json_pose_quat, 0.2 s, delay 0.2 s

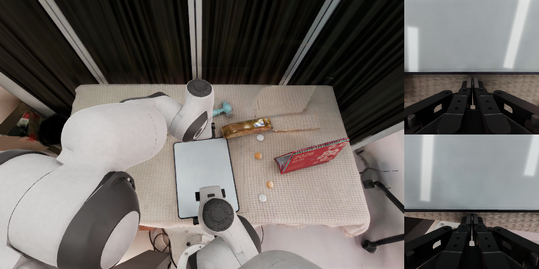R 288 -5 20, 0 -1 -100, 28 -96 1, 1. L 602 92 23, -1 0 -100, -29 96 0, 1. Camera 260 36 843, 39 5 -92, 17 -99 2
{"right": {"position": [0.288, -0.005, 0.020], "rotation": [0.003, 0.990, 0.142, -0.002], "gripper": 0.001}, "left": {"position": [0.602, 0.092, 0.023], "rotation": [0.003, 0.147, -0.989, -0.001], "gripper": 0.001}}

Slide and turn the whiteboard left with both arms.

{"right": {"position": [0.287, -0.003, 0.020], "rotation": [0.003, 0.990, 0.143, -0.001], "gripper": 0.000}, "left": {"position": [0.604, 0.090, 0.020], "gripper": 0.000}}
